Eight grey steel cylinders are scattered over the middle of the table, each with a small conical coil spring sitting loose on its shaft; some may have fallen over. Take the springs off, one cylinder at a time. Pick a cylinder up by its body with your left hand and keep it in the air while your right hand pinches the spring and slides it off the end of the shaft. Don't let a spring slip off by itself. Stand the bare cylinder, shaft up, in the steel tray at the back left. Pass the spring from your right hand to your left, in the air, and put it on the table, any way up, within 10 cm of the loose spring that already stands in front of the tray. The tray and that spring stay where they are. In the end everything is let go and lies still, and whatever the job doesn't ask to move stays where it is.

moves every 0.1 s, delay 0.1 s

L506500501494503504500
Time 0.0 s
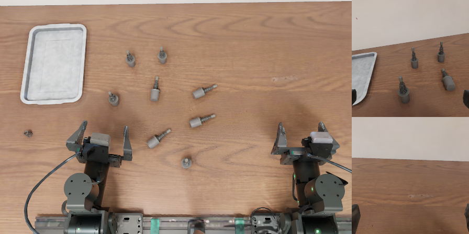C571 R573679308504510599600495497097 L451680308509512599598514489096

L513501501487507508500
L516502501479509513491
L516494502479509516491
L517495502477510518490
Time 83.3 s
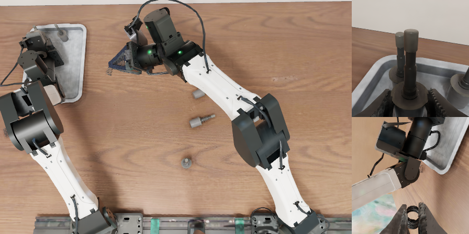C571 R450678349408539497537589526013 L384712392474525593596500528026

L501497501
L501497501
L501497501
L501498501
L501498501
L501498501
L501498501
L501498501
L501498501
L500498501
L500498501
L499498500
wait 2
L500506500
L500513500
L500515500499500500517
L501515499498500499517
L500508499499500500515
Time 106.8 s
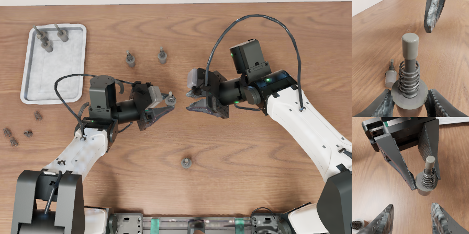C571 R503676321419558502506505600036 L492687326588533533535500406026

R497499511 L503499498
R497499511 L503499498
R497498511 L503499498
R497498511 L503499498
R498499509 L503499498
R498499507 L503499498
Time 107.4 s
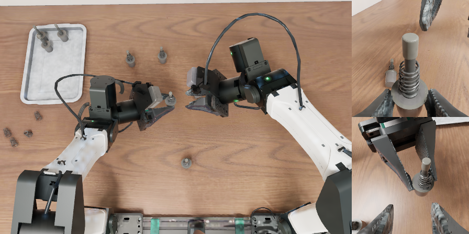C571 R503676322419558502506504600036 L492687326588533533535500406026

R498499507 L503499498
R498499507 L503499498
R498499507 L503499498
R498499507 L503499498
R498499507 L503498498
R498500505 L502497498
R499500503 L502498498
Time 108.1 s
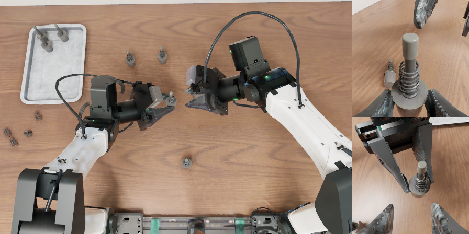C571 R502676323419559503506503600036 L493687325589533532534499406026

L501498498
L501499498
L501499499
L501499499
L501499499
L501498499
L501498499
L501498499
hold
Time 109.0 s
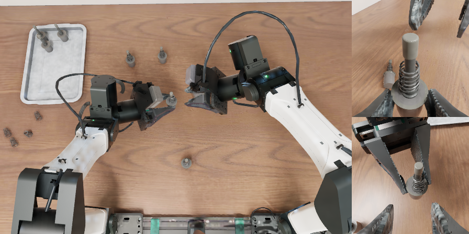C571 R502676324419559504506502600036 L493687325589533532534499406026

hold
R488503503
R476507506500500502500
R471510504
R474512501495502500500
R485508501495502499500
